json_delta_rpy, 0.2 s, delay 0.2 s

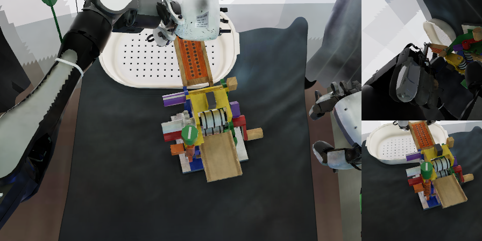R 405 -182 188, 17 56 -81, -91 -22 -34, 34, tips 14 104 81, 16 44 86, 20 76 14, 36 76 4, 53 77 -6. L 625 59 123, -15 -6 -99, 30 -95 1, 59, tips 42 -112 63, 39 -29 68, 22 -65 6, 36 -66 -10, 51 -64 -22. Camera 148 15 843, 36 5 -93, 8 -100 -2

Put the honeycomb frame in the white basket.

{"right": {"grip": 0.43}, "left": {"position": {"x": -0.3, "y": -0.4, "z": -0.3}, "grip": 0.16}}
